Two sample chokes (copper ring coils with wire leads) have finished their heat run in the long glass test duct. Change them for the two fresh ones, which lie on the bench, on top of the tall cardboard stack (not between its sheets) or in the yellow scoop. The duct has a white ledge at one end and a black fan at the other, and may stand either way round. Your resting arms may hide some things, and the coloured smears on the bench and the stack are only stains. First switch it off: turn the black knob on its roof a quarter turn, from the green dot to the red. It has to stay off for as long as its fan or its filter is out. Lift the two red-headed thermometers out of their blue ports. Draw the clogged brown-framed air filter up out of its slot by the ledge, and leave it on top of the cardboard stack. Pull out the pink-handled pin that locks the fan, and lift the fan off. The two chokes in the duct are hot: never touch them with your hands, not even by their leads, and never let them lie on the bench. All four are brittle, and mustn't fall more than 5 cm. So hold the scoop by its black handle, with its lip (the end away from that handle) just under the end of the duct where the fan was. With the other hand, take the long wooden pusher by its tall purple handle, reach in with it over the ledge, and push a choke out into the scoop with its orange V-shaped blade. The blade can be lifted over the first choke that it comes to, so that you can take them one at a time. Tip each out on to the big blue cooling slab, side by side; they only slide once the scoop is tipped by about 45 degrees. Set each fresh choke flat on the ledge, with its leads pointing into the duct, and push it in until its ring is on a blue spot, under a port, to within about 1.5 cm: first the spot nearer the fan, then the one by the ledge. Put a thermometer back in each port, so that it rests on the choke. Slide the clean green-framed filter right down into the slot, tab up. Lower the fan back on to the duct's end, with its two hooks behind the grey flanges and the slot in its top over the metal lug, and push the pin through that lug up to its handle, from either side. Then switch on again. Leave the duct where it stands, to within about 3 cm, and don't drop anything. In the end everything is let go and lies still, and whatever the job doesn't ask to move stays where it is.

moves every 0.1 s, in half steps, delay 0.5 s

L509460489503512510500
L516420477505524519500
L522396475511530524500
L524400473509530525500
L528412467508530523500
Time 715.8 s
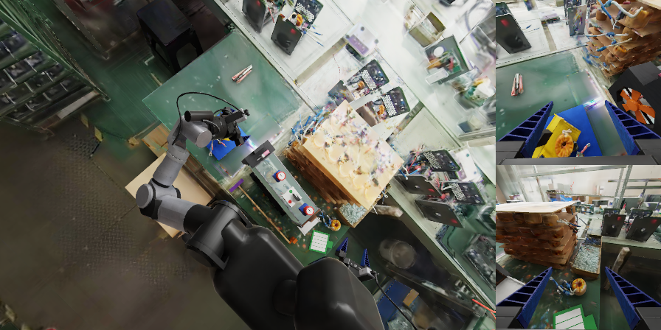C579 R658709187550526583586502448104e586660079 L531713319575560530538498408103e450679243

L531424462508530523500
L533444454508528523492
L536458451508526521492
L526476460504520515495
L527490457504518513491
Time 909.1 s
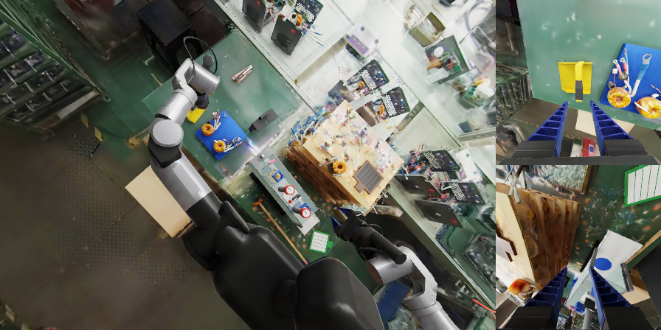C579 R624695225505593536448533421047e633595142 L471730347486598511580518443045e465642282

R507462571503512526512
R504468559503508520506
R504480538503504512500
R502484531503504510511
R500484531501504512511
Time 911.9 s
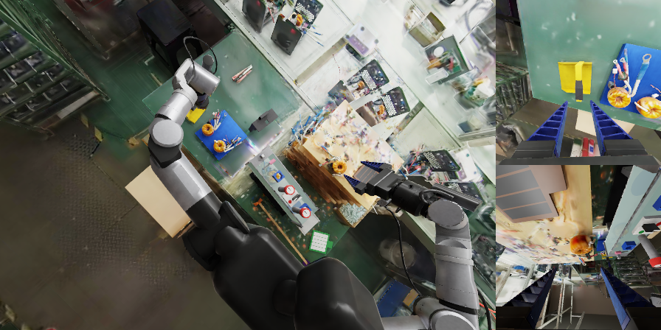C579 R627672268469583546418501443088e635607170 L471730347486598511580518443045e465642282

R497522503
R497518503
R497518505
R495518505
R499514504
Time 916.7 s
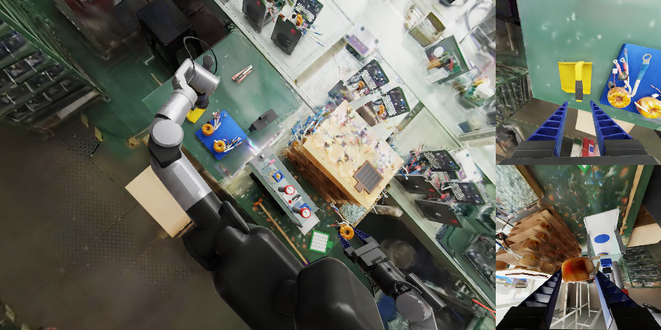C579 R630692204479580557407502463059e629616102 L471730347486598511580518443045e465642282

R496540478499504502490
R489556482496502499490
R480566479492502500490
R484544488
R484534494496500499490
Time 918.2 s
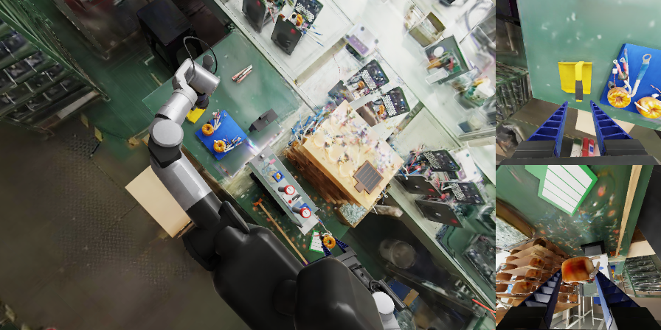C579 R628721188482583553406500467059e629618101 L471730347486598511580518443045e465642282

R494504502
R496500501
R496498501
R496500501
R496498501
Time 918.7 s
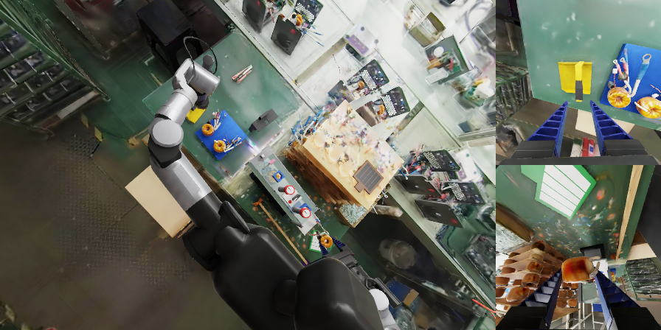C579 R626724188482584552406501467059e631618104 L471730347486598511580518443045e465642282

R497498503
R497498503
R497498503
R497498503
R497498503
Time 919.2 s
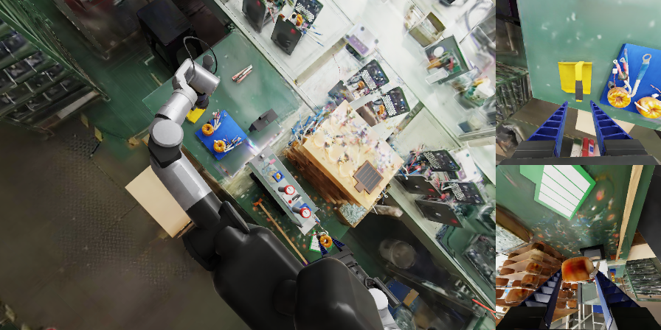C579 R626725188482584552406500467059e632618105 L471730347486598511580518443045e465642282

R497498503
R497498503
R497498503
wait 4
R495500505
R492502508
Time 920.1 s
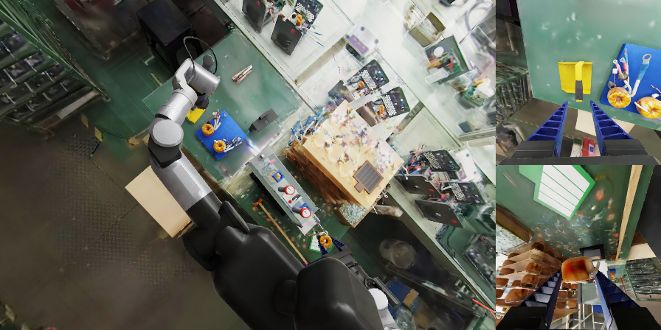C579 R626725188482584552406500467059e632618105 L471730347486598511580518443045e465642282

R490502509
R492502508
R492502508
R493502510
R490502509
R490500509
R490502509
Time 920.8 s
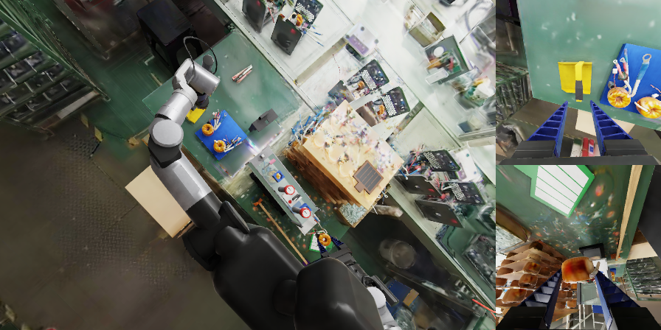C579 R624725190482584552406500467059e633617107 L471730347486598511580518443045e465642282

R493502510
R493502510
R493502510
R490500509
R493500506
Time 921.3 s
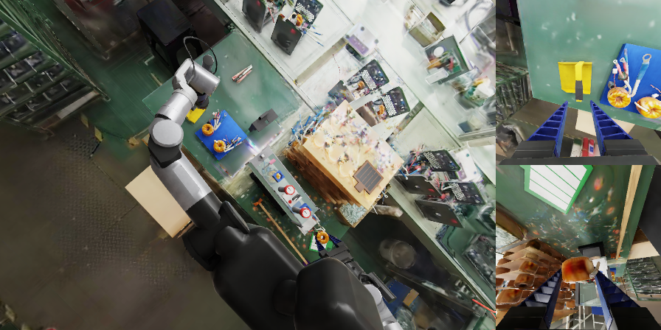C579 R622725192482584552406500467059e635616110 L471730347486598511580518443045e465642282

R493500506
R494502508
R491500511
R491500511
R490500509
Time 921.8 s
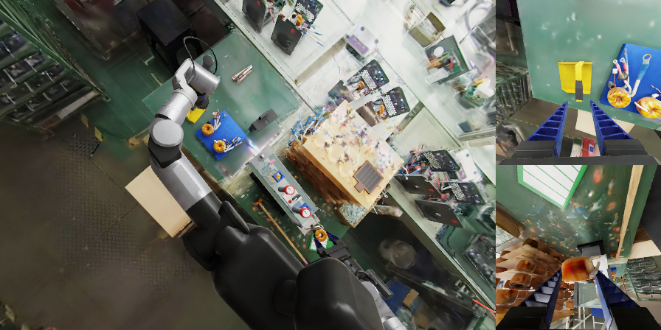C579 R620726195482584552406500467059e637615115 L471730347486598511580518443045e465642282

R492500508
R493500510
R493500510
R490500509
R490500509e506490529
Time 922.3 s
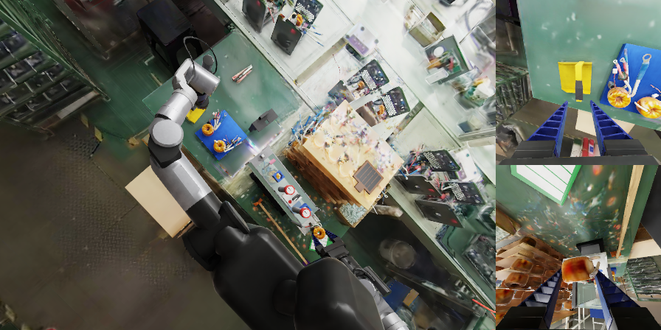C579 R618726197482584552406500467059e638614119 L471730347486598511580518443045e465642282

R491500511e504490530
R493502510
R492502508
R493500506
R493500506
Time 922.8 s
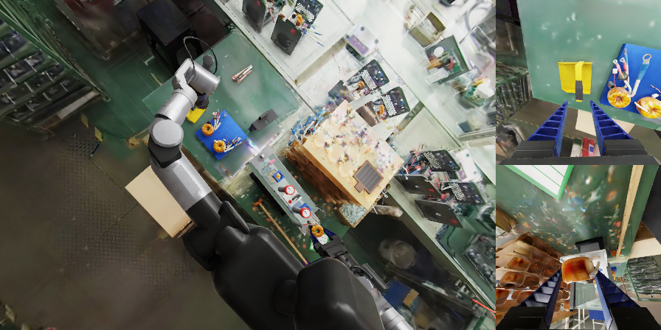C579 R616726200482584552405500467059e640613124 L471730347486598511580518443045e465642282

R494500510
R493500510
R493500510
R491500511
R491500511
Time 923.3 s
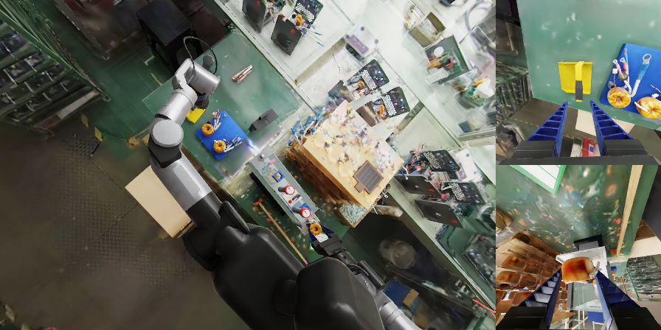C579 R614726202482584552406500467059e641611130 L471730347486598511580518443045e465642282

R492500508
R493500510
R491500511
R491500513
R491500513
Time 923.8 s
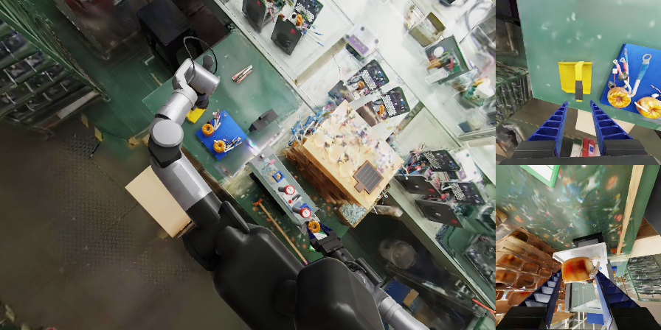C579 R612726205482584552406500467059e641610136 L471730347486598511580518443045e465642282

R491498513
R491500511
R494498510
R496504507
R495508505
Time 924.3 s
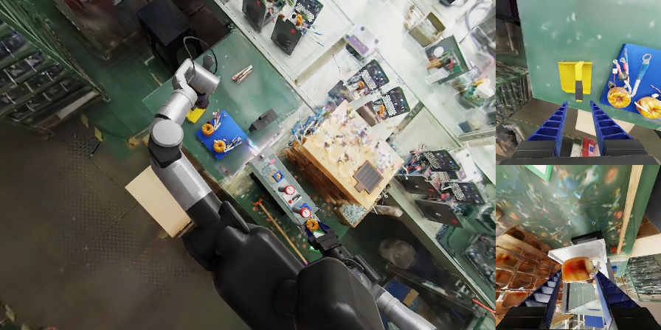C579 R610726207482584552406500467059e642610141 L471730347486598511580518443045e465642282

R499508504
R501508504
R501510504
R501508502
R501502504
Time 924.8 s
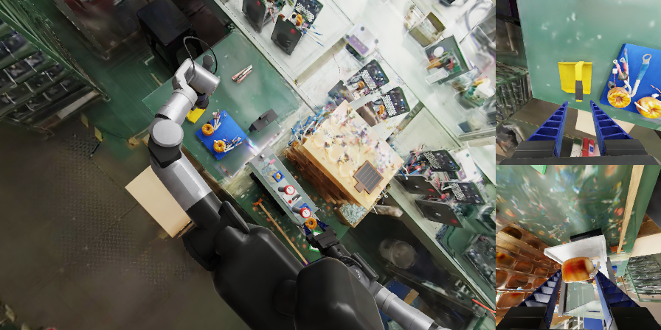C579 R608727209482584552406500467059e642610145 L471730347486598511580518443045e465642282

R500500500
R500500500
hold
hold
hold
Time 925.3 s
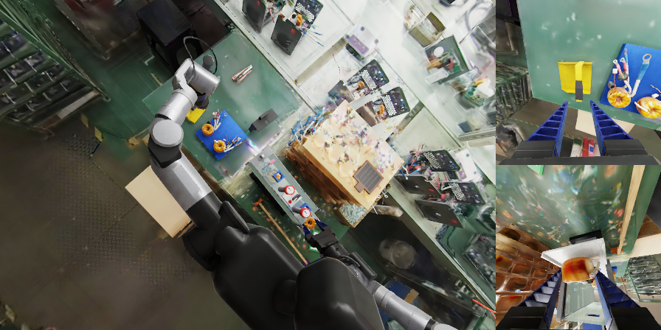C579 R608729209482584551406500467059e642611147 L471730347486598511580518443045e465642282

hold
R502500501500500500525
R501500502500500500525
R500500500500500500518
hold
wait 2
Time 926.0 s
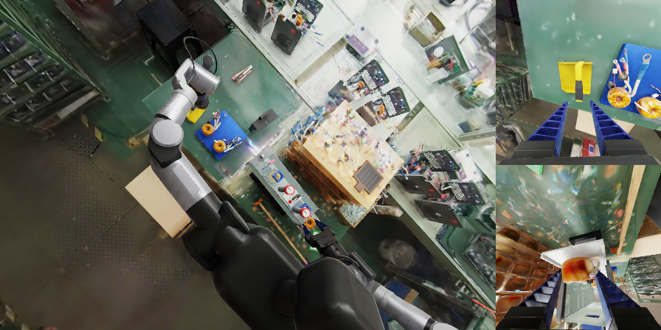C579 R608729209482584552406500467061e642612147 L471730347486598511580518443045e465642282

hold
R506468478
R515434456
R517440450499488498500
R515458448498476494500
R517486456498470492496
R513502465498466492500
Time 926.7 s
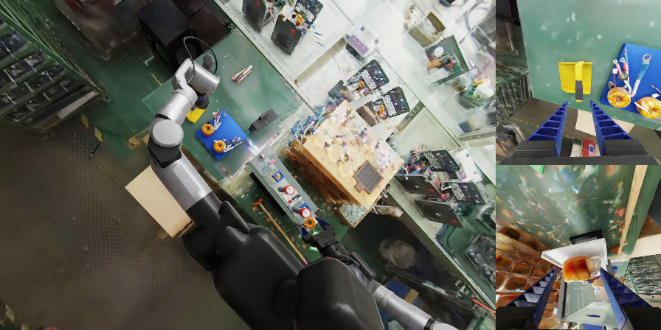C579 R608727208482584552406500467082e642611144 L471730347486598511580518443045e465642282

R514510467498466492494
R514510467498466492500
R511510466498466492495
R511510466498466492500
R511512466498466492495
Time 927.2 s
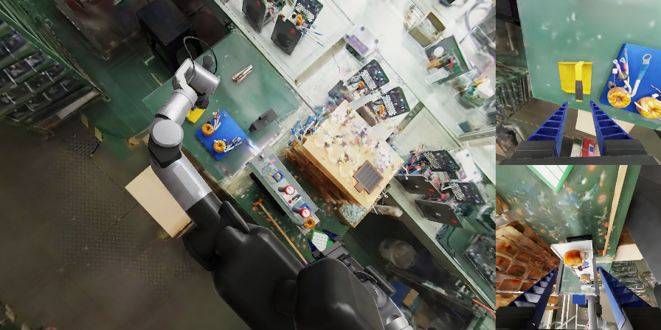C579 R611718196475585546414503449080e635607119 L471730347486598511580518443045e465642282

R511512466498464492500
R509510464496464493495
R511510464495466491500
R511512464497464490495
R509512464498464492500
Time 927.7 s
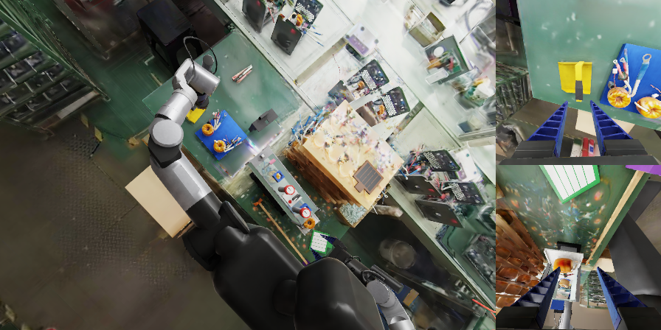C579 R613720187468588535436508423072e635612114 L471730347486598511580518443045e465642282

R509510464496464493495
R511510464496464493500
R511512464498464492495
R509512464497464490500
R509510464495464491495
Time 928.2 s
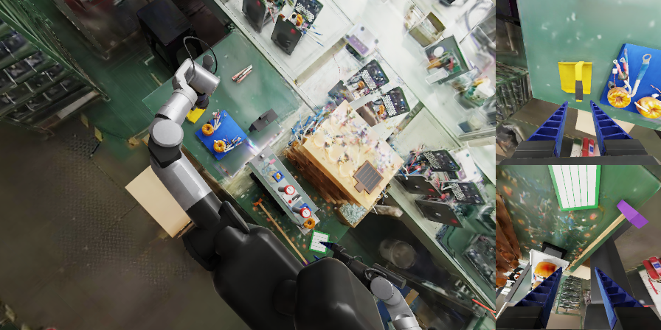C579 R615723177466591522466510407065e636612116 L471730347486598511580518443045e465642282

R506510463496464493500
R506510463496464493495
R506510461496464493500
R506510461496464493500
R506510461496464493500
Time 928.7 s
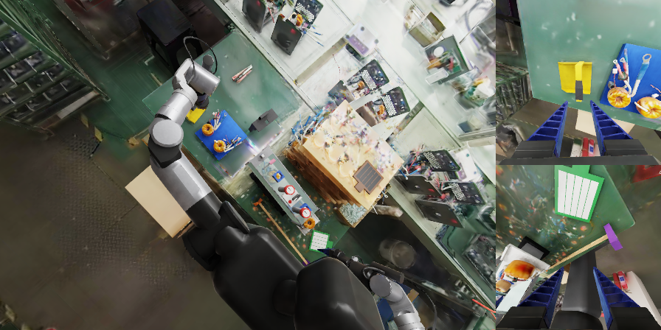C579 R618726168468594509500509400058e637611119 L471730347486598511580518443045e465642282

R502506477497478497500
R500504479497482497494
R504506476497478497494
R501506475497478497500
R502504485499486496500
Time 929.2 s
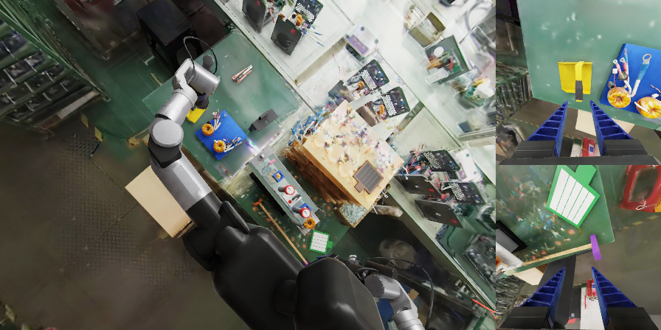C579 R621729159474597497533505406053e638611122 L471730347486598511580518443045e465642282

R498502486498490499500
R502502485498488499500
R501504483498486499500
R502504485499488496500
R502504485499488496500
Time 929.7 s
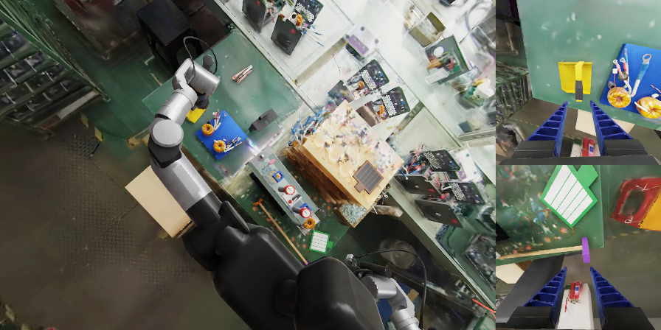C579 R622730154479597491550503414048e638610123 L471730347486598511580518443045e465642282

R499502488498490499500
R498502492
R499500496
hold
hold
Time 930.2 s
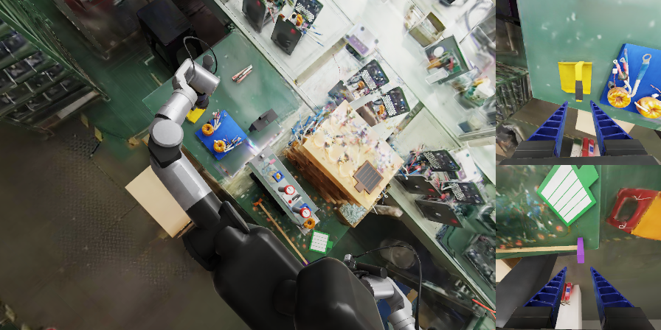C579 R623731151483598488560500420048e638610123 L471730347486598511580518443045e465642282

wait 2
R496520495
R494540493
R493548491
R493548491
R494542493
R495536495
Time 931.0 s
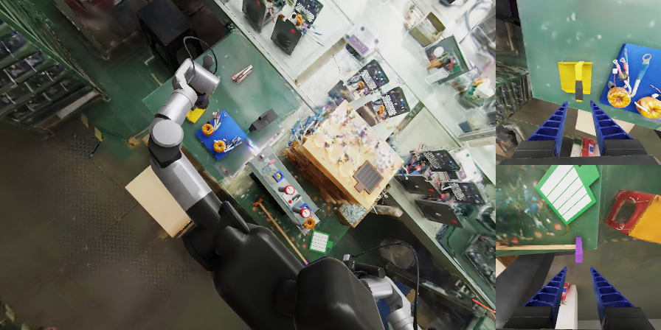C579 R622732150484598487562500422048e639610124 L471730347486598511580518443045e465642282

R495530497
R498516499
R500512500
R501516502
R498516501
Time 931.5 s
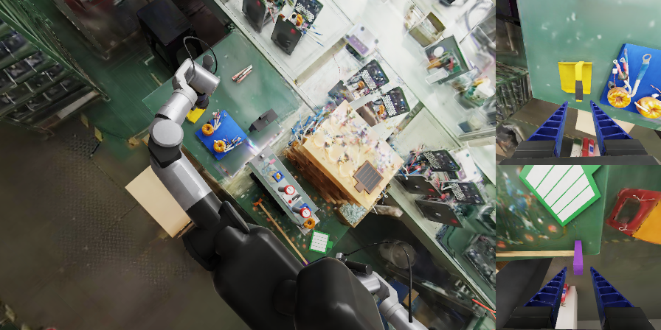C579 R620743148484598486562499422048e643615133 L471730347486598511580518443045e465642282

R498514501
R500514500
R500514500
R501512502
R501506502502502499460
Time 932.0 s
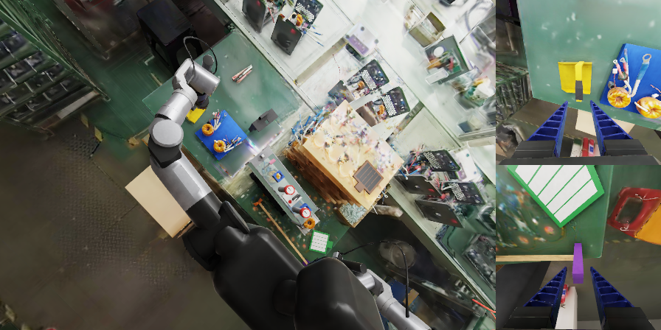C579 R620748147484598486562499422048e644618137 L471730347486598511580518443045e465642282

R501502504502502499460
R501500502500500500467
R500500500500500500483
R500500500500500500483
R500500500500500500483
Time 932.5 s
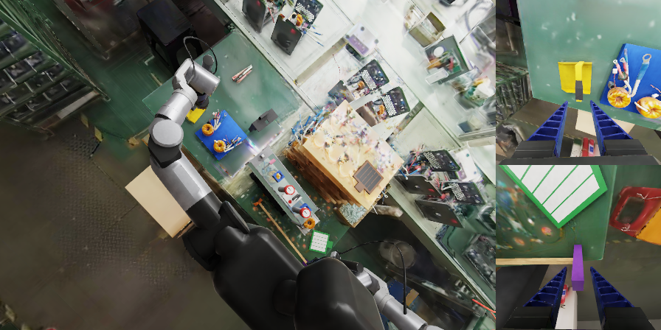C579 R619751147484598486562499422041e645620139 L471730347486598511580518443045e465642282

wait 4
R519474478
R537448454
R546452448
R543464453
R545470454
R529482471
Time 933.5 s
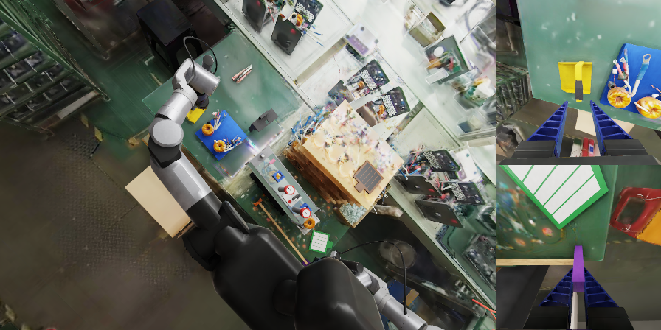C579 R620750146484598487563500422018e644620136 L471730347486598511580518443045e465642282

R531484471
R540478458
R547476452
R534484472
R534482474
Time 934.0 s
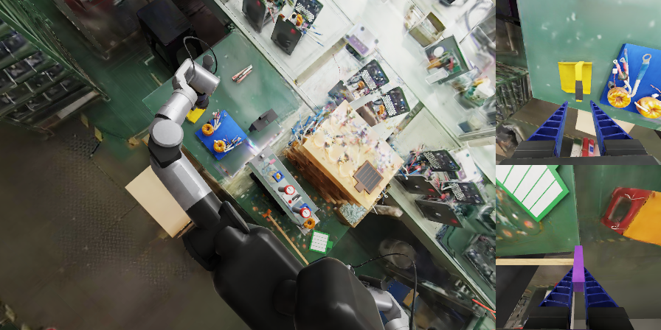C579 R630740134483598486563500422018e636614114 L471730347486598511580518443045e465642282

R545476460
R549474453
R535482469
R535484468
R540478458
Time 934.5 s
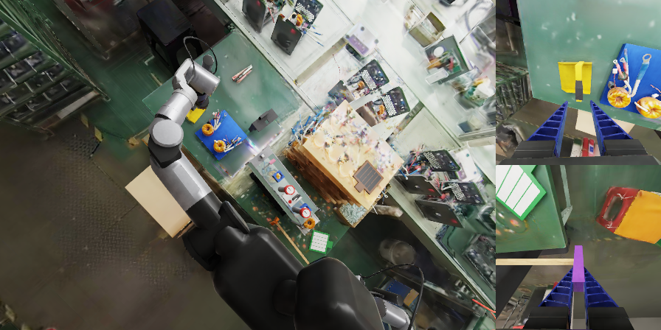C579 R638735124483598486563500422018e627621098 L471730347486598511580518443045e465642282

R548474449499500498490
R532482466
R532482466
R540478456
R548474449
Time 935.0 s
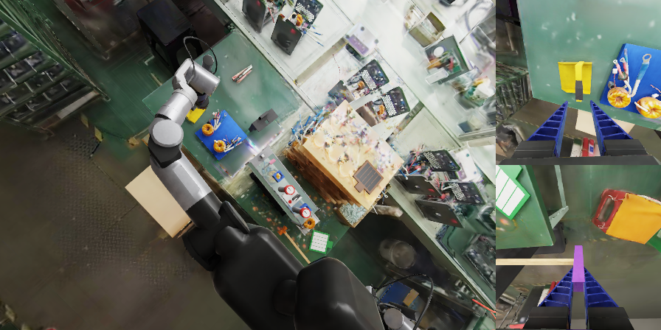C579 R648729114483598487563500422018e621626091 L471730347486598511580518443045e465642282

R532482466
R543478482
R556470486
R569466479
R541480484
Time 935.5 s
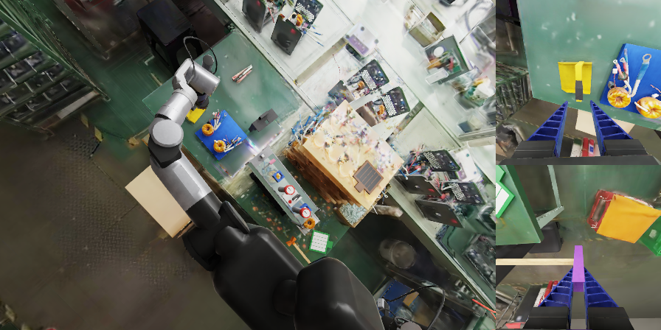C579 R657724102484598486564500423018e621626090 L471730347486598511580518443045e465642282

R538482508495502495490e527474538
R543482536
R553478541495498495490
R535486513493500498490
R524490518e522484548
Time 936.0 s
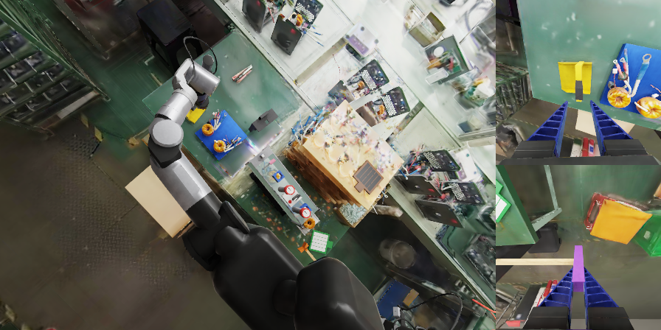C579 R669717098484598487564500423018e627621098 L471730347486598511580518443045e465642282

R525490522497502497490e519488545
R527490522
R519492516
R516492514
R512494513
